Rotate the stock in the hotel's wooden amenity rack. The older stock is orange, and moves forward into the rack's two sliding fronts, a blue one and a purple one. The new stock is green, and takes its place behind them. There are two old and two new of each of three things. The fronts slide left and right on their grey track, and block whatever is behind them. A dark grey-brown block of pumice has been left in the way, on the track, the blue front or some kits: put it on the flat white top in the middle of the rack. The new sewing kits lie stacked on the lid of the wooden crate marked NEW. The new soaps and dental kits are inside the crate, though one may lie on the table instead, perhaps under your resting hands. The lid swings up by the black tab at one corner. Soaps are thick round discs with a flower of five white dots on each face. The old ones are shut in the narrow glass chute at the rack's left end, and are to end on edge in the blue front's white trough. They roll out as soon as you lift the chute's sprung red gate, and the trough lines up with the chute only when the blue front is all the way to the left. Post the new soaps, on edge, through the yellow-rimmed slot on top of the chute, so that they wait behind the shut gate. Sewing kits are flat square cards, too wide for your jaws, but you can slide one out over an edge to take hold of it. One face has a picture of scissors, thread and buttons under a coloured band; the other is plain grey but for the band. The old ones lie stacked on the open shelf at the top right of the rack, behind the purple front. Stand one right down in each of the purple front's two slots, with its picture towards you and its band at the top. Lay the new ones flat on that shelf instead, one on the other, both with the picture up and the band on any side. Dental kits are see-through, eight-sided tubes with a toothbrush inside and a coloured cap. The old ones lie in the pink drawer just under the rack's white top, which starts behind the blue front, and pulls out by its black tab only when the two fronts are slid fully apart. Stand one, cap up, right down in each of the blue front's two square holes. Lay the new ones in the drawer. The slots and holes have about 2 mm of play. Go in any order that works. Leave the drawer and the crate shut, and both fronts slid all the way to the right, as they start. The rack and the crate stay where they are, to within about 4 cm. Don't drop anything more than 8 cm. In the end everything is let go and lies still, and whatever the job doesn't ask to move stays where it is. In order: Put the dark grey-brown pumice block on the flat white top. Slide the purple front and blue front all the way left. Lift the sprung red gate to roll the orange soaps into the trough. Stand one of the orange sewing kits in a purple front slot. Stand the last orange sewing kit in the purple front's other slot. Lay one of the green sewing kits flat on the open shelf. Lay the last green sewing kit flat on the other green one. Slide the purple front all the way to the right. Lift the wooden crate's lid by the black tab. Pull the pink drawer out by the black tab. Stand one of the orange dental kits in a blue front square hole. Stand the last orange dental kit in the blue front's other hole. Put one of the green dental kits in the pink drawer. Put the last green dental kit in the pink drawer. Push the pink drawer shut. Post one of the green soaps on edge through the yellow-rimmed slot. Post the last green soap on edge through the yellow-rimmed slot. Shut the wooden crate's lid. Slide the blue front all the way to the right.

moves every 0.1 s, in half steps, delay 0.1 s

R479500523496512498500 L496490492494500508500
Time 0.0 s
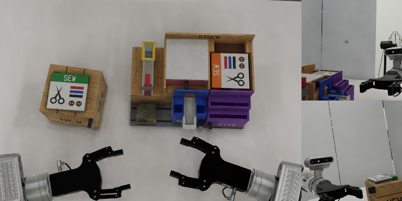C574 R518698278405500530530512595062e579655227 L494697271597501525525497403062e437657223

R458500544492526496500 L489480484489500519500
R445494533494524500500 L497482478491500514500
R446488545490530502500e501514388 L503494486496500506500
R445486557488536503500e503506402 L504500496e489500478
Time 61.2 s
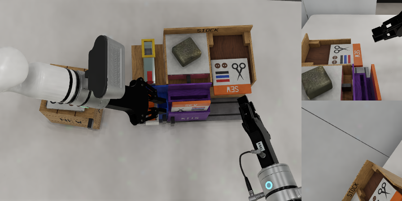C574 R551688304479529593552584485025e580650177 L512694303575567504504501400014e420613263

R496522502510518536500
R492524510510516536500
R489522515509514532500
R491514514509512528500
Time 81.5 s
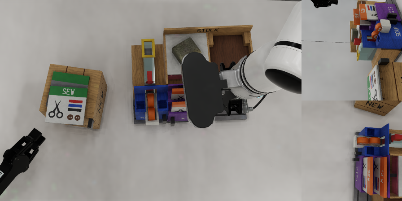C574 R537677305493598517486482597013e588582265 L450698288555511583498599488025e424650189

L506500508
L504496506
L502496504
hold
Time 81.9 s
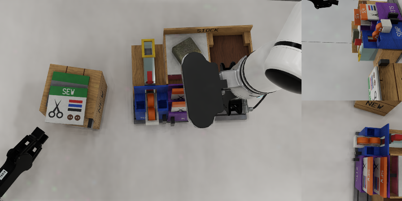C574 R537677305493598517486482597013e589581264 L451698289555508583499600491025e425652192

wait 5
R498474494512494503515 L511500518
R495448488524490507515 L522500535
R500432492530490509511 L528496539
R504432494532490509500 L526498533
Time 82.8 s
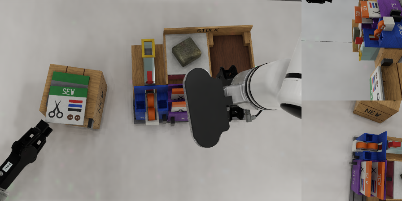C574 R536670302488596526482472594027e593578261 L453698294555508583499600491025e425653193

R502432492532490509500 L515492519500500500485
R502432492530490507500 L508486506500500500485
R504458500518494503500 L500492498500500500480
R504486504506500502500e512502491 L498502496498500500488
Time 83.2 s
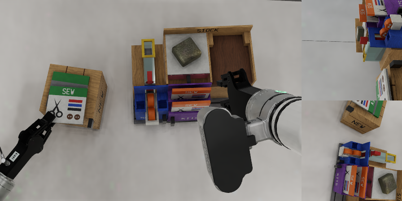C574 R535658300480588544477452585028e601570252 L456696298555507583499600492009e426653194

L500502498498500500495
L500500498500500500495
L500502496500500502495
L505476488498500500495
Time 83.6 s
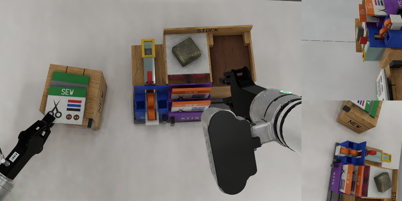C574 R536656300480587545478451584028e603570251 L456696297555508583499600491006e426653192

L513450477494502498495
L531454485486502495495
L546472496478500493495
L552474502480500493495
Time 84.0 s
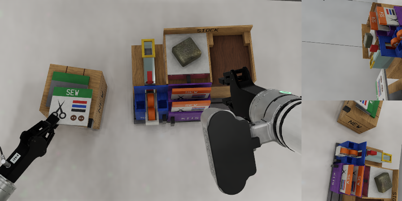C574 R536657300480587545478451584028e603570251 L462688295556512582504599484006e424649185

L550476504480500495495
L556476505478502493495
L554474505478502495495
L552476508478502495495e444476535
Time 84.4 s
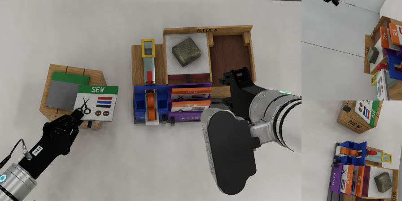C574 R536657300480587545478451584028e603570252 L476681296558522578512593465006e416643185

L558478509478504495495e431472565
L555480511484504497495
L555478513484504497495
L559482515478504495495
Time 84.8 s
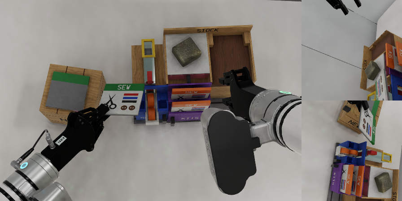C574 R536657300480587545478451584028e603570252 L487678297561530573516586452006e405638197

L555480515482506497495
L553482520480504497495
L565482515476504493495
L563480515482504493495
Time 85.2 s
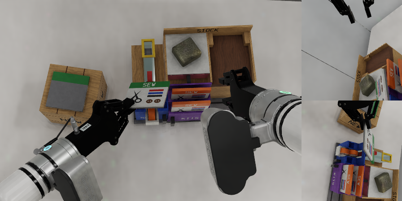C574 R536657300480587545478451584028e603570252 L501675300565540565519574435006e399629227

L563484511480504493495
L567486511478504493495
L563484511480506493495
L536492506488504497495
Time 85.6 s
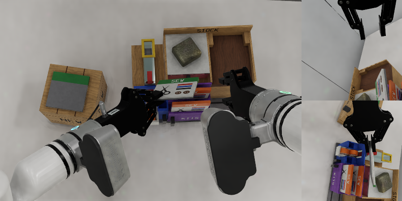C574 R536657300480587545478451584028e603570252 L511673303568545558521564426006e404623244

L528492505492502496495
L528494505490500496495
L530492505490502496495
L526492505492502496495
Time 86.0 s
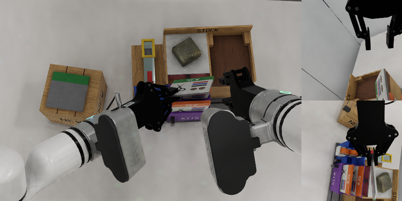C574 R536657300480587545478451584028e603570252 L519671303570548552521556420006e409619252

L520494505494502498495
L516496503496502498495
L514496501496502498495
L512498501494500498495
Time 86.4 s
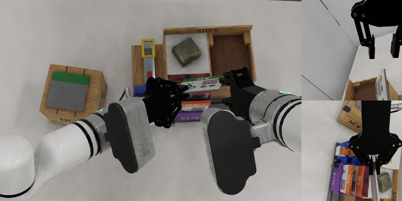C574 R536657300480587545478451584028e603570252 L521671304571549550521553418006e411617256

L514496501
L512498503496500498495
L510500502
L506498500
